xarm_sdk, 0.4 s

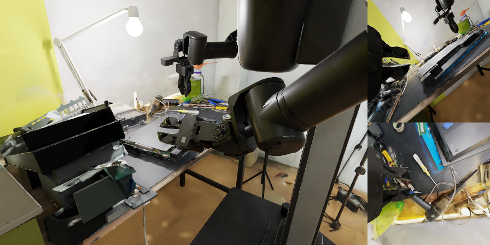R 462 -197 85, 12 -15 -98, 93 -32 16, 23. L 209 289 114, 94 -23 -24, -6 61 -79, 14. Camera -164 714 361, 53 -76 -37, -82 -57 0
right.set_servo_cartesian([461.8, -197.4, 84.6, 170.8, 5.9, 70.2])
right.set_gripper_position(216)
left.set_servo_cartesian([209.4, 288.6, 113.9, -107.2, 34.3, -113.7])
left.set_gripper_position(130)

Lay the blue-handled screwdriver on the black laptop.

right.set_servo_cartesian([494.2, -265.7, 71.1, 177.5, 5.2, 75.6])
right.set_gripper_position(238)
left.set_servo_cartesian([209.4, 288.8, 113.9, -107.2, 34.3, -113.7])
left.set_gripper_position(132)
